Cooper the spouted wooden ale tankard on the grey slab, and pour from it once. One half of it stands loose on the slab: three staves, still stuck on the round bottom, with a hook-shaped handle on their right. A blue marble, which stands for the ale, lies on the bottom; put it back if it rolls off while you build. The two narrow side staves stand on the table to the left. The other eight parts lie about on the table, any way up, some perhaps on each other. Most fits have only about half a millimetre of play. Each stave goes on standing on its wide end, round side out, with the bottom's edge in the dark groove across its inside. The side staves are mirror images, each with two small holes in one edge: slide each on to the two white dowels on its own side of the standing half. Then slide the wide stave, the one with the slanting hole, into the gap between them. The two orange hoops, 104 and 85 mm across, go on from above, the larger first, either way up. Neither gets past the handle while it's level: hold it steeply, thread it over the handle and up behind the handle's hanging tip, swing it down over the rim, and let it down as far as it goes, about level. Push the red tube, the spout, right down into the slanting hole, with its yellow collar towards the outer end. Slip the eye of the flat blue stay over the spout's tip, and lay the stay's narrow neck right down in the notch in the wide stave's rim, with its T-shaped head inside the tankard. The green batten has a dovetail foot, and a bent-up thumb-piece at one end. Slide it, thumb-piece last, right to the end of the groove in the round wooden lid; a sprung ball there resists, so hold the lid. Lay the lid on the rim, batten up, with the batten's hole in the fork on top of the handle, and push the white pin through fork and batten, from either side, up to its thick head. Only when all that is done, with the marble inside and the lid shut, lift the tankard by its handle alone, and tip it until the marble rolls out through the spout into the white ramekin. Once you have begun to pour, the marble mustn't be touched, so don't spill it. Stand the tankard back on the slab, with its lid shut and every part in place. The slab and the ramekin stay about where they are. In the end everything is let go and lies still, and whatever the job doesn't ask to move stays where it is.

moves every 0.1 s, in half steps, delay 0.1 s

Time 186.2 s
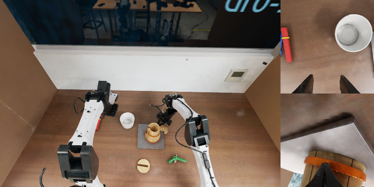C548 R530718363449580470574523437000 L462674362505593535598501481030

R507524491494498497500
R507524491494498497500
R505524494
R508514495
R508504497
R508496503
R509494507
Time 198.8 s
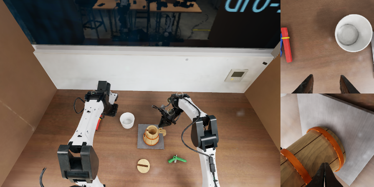C548 R533708359438573473574566508000 L462674362505593535598501481030

R514532499516468543500
R514542501516468543500
R508534505517474539500
R503526508519480535500
R497520508516488525500
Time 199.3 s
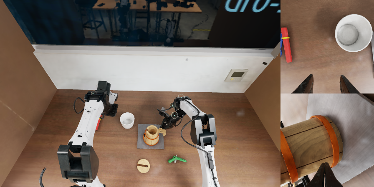C548 R535711355429561464556579524000 L462674362505593535598501481030

R495516506509494517500
R494518504505498510500
R494522502501500506500
R494524497496502504500
R489522493496502504500
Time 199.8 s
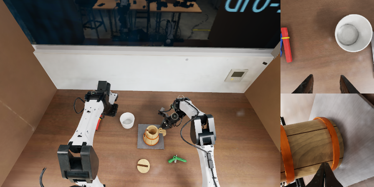C548 R534712355426557464547582534000 L462674362505593535598501481030

R491518493496502504500
R494508499496504504500
R498502504498504502500
R501498508
R501498506
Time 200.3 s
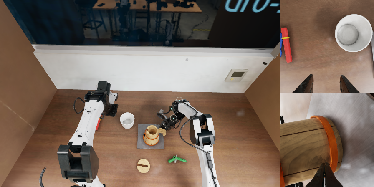C548 R533715354426556463546582533000 L462674362505593535598501481030

R501498506
R501498506
R502500506
R502500506
R502500506
R502500504
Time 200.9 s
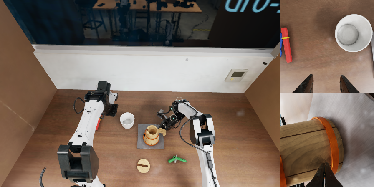C548 R532715354425555463546583532000 L462674362505593535598501481030

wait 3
R498504500
R496506496
R496508494
R497510488496502500500
R499510486
R499510484
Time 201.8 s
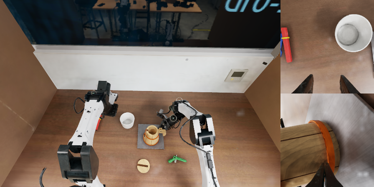C548 R532717355425556465546582533000 L462674362505593535598501481030

R499506488
R501508488
R501508490
R501510490
R501514490
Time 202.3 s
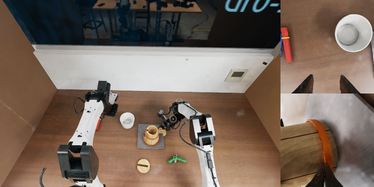C548 R532718354424556465546583533000 L462674362505593535598501481030

R501518490
R503520488
R503524488
R503524486494500499500
R503522486494500499500
R503522484494500499500
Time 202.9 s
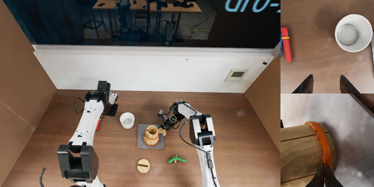C548 R532718355424555466545583534000 L462674362505593535598501481030

R505520484492500497500
R505518484492500497500
R503516484492500497500
R503516486494498497500
R503512490
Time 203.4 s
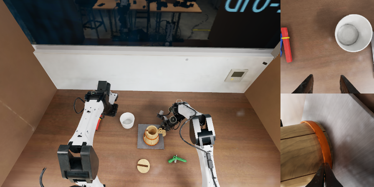C548 R532719354424555466545583533000 L462674362505593535598501481030

R501510492
R501510494
R501510494
R501510494
R501510494
R501510494
R501508494
R501508494
R502508496
R502508496
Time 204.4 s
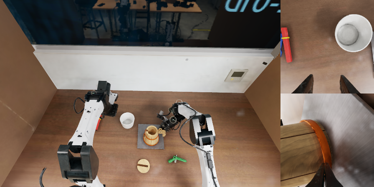C548 R532719354424555466545583532000 L462674362505593535598501481030

R502506496
R502506498
R502506498
R500506498
R502506498
R502506498
R500506498
R502506498
R502506498
R500506498
R508496503
R517486511
R526478518
R531470532508502499500
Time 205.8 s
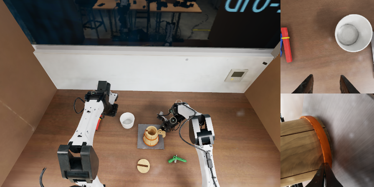C548 R532720352425553462545584528000 L462674362505593535598501481030

R523470532512502501500
R515466537515506507500
R505458540517508509500
R501454540515508511500
R501454540515508511500
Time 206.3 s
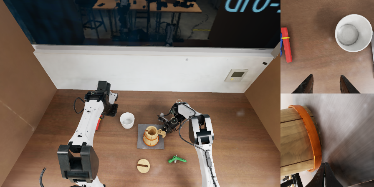C548 R536722351429556458548583528000 L462674362505593535598501481030

R499454538515508511500
R499460530513508511500
R496464520509508509500
R493468517509504507500
R493470515508502505500
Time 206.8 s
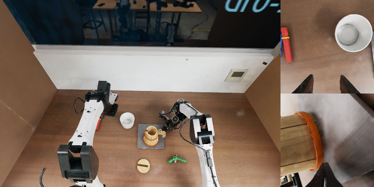C548 R536720354426555461547583529000 L462674362505593535598501481030

R497474510508502503500
R499480506
R500490502
R502502496
R501510494
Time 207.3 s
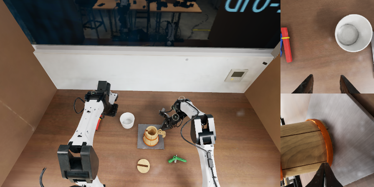C548 R535715356424555465545583533000 L462674362505593535598501481030

R501510494
R501510494
R501508494
R502508496
R502506498
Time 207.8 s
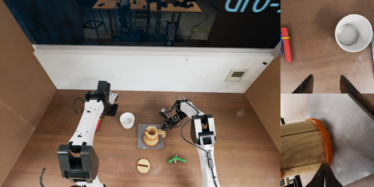C548 R536715356424555465545583533000 L462674362505593535598501481030

R502506498
R502506498
R502506498
R502504500
R502504500
R500504500 L478522504496498500508
R500504500 L458542507490494501508
R500504500 L451554510486494501500
R500504500 L449572508480498502500
R500504500 L447576510480500502500
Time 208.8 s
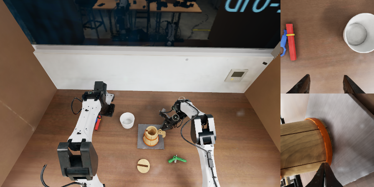C548 R536716356424555465545583532000 L456678363503595532599501486037

L453566510484500501500
L451564512486500503500
L449562514486500503500
L449560512486500503500
L445560517486500503500
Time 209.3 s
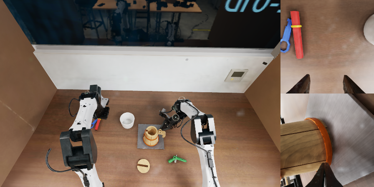C548 R536716356424555465545583532000 L445692364502598520600500490037

L445552519488500503500
L445548519488502505500
L461534511490502505500
L467530511492502505500
L471526510494502504500
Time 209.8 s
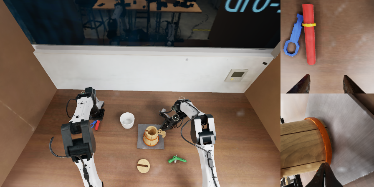C548 R536716356425555465546583532000 L436701366501599512600500493037

L469528509492502505500
L470528504492502503500
L474524506492502503500
L476520506494502502500
L478520506494502504500
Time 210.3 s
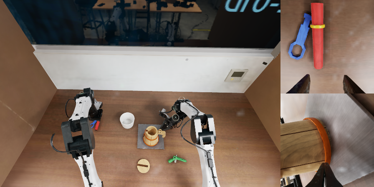C548 R536716356425555465546583532000 L432705367501600509600500494037

L478520504494502502500
L478520504494502502500
L482518503494502502500
L486514501
L490510503
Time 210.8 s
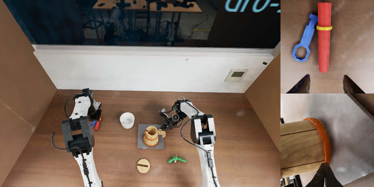C548 R536716356425555465546583532000 L430708368500600507600500495037

L492508503
L492508501
L492508501
L494508501
L494504501
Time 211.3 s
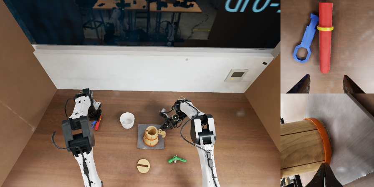C548 R536716356425555465546583532000 L429708368500600506600501494037

hold
hold
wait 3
L502520500
L500540500
L502556496
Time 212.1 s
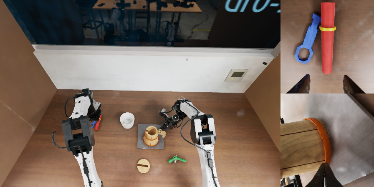C548 R536716356425555465546583532000 L428709369499600507600502493037

L505564484
L504558482494500499500
L505546484
L505538486
L505536486
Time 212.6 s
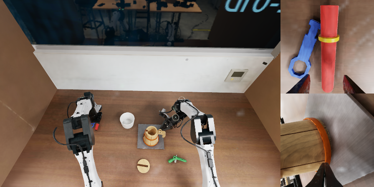C548 R536716356425555465546583532000 L428717369499600507600502493037

L503536486
L505532484
L505532486
L503532486
L503530486
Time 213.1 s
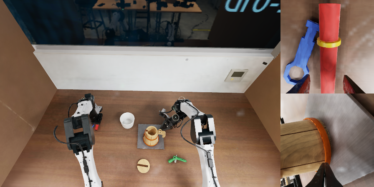C548 R536716356425555465546583532000 L428721369499600507600502493037

L505526484
L505520486
L505518486
L505518486
L505516486
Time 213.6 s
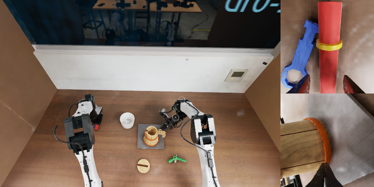C548 R536716356425555465546583532000 L428722369499600507600502493037

L503512490
L502506496
L502504498
hold
hold
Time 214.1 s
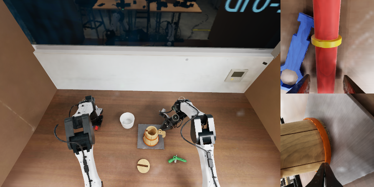C548 R536716356425555465546583532000 L429724368499600505600501493037

hold
hold
L500500500500500500463
L500500500500500500463
L500500500500500500483
L500500500500500500483
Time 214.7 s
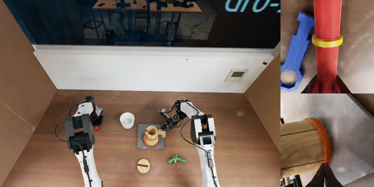C548 R536716356425555465546583532000 L429724368499600505600501493018

L500500500500500500483
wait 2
L500480498500508500490
L502460496500518500490
L502458496502530500490
L502458498504538502490
L500458502506540501490
L502456500508540501490
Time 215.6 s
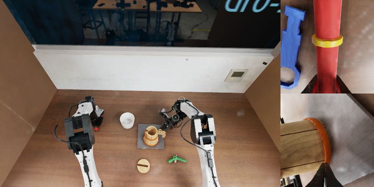C548 R536716356425555465546583532000 L429724366500600502598500481018

L502456500508540501490
L504456498508542501490
L504458498508546501490
L504458496508548501490
L504458496510552501490
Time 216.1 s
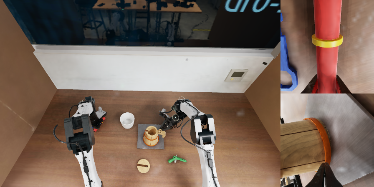C548 R536716356425555465546583532000 L430724364501600501591500459018

L504458496510554499490
L503458494510556499490
L502460496510558501490
L504460496510558501490
L504462500510558501490
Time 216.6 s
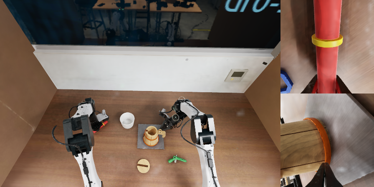C548 R536716356425555465546583532000 L431723361502600499571498430018

L504462500510556501490
L504462500512554499490
L504462502512552499490
L504462502512550499490
L502464504512546499490
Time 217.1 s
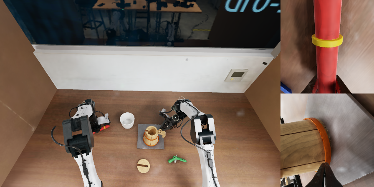C548 R536716356425555465546583532000 L432723358503600498545497411018

L504464502510544499490
L502464504510542499490
L502464504512538499490
L504466502512540499490
L504466502510540499490
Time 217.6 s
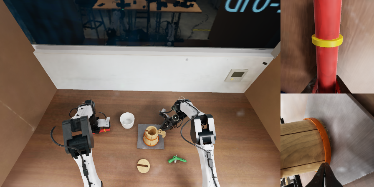C548 R536716356425555465546583532000 L433723357503600497521497402017

L504474502510540499490
L504480502510538499490
L504482502510534499490
L504480502508526499490
L504486502506516499490
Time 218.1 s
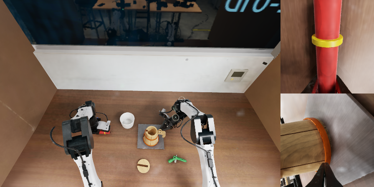C548 R536716356425555465546583532000 L433724356503600499499499400017

L504492502506510499490
L504498500504506500490
L504498498
L504498498
L504498498
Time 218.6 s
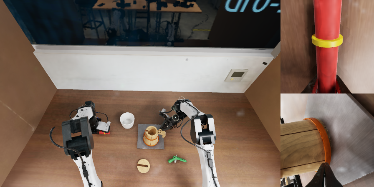C548 R536716356425555465546583532000 L433724356503600500494501400017

L504498498
L504498498
L504498498
L504498498
L504498498
L502498498
hold
